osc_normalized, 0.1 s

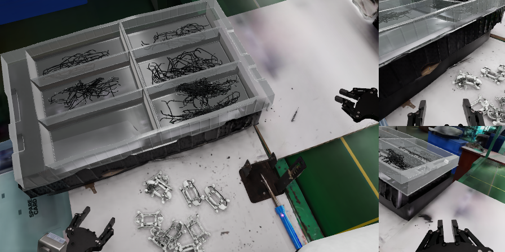R 391 -350 231, 84 48 -27, 54 -81 22, 14. L 325 314 135, 70 -62 -36, -67 -75 -2, 61. Camera 119 149 905, 42 -14 -89, -33 -94 -1

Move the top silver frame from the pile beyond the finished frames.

[0.019, 0.018, 0.005, -0.015, -0.022, 0.022, 0.60, 0.010, -0.031, -0.012, 0.007, -0.005, -0.023, -0.71]
